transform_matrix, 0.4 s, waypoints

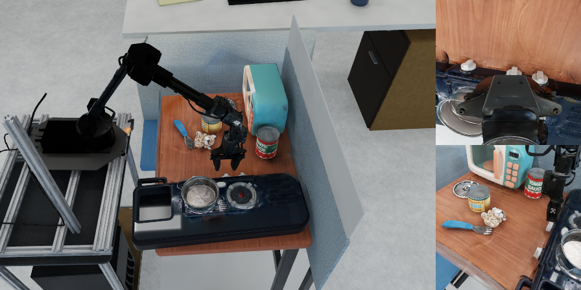R 363 -91 72, -16 -17 -97, 97 17 -19, 39. Camera 323 -728 949, 2 63 -78, 100 -2 1
matrix: -0.193 0.969 -0.157 0.363 0.971 0.165 -0.172 -0.091 -0.140 -0.185 -0.973 0.072; gripper: 0.039

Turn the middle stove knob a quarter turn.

matrix: -0.149 0.977 -0.150 0.361 0.975 0.120 -0.186 -0.093 -0.164 -0.174 -0.971 0.027; gripper: 0.040
